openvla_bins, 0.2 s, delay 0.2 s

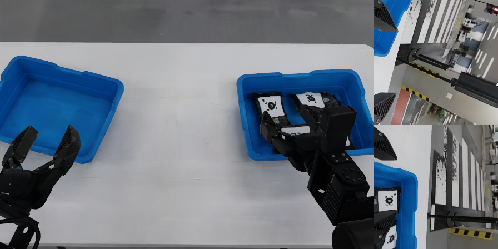R 209 -26 777, -20 -58 79, 98 -13 16, 82. L -249 1 681, 24 -82 52, 91 -1 -42, 96. Camera 845, 0 -46 -89

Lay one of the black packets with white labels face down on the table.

133 130 147 107 136 126 196 134 130 127 110 143 134 229
